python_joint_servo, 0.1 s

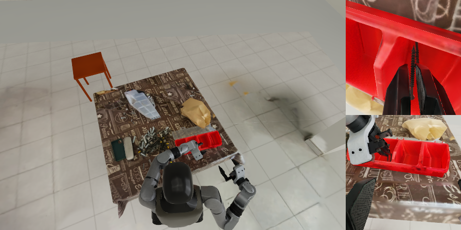R joints 23 -20 -68 -36 30 42 73, 166 -281 156, 89 37 -28, 37 -93 -4, 82. L joints -91 -3 -82 48 22 -1 -53, 327 -139 42, 35 -29 -89, -27 88 -39, 6. Camera -95 29 1126, 53 -3 -85, -6 -100 0
right.servo_j([0.397, -0.347, -1.180, -0.626, 0.525, 0.742, 1.269])
right.gripper.move(0.082)
left.servo_j([-1.588, -0.059, -1.438, 0.833, 0.376, -0.016, -0.933])
left.gripper.move(0.006)

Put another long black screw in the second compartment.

left.servo_j([-1.581, -0.114, -1.459, 0.958, 0.391, -0.068, -0.885])
left.gripper.move(0.019)
